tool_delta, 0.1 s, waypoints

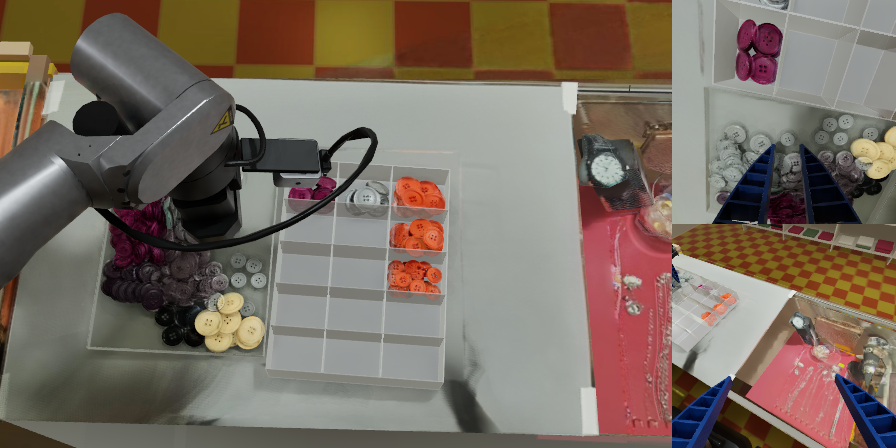R 420 665 141, -36 61 71, 89 1 45, 102. L -115 844 331, 9 100 2, 15 0 -99, 24. Camera 888, 0 93 36, 100 0 0

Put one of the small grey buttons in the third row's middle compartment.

L498500505499499499499
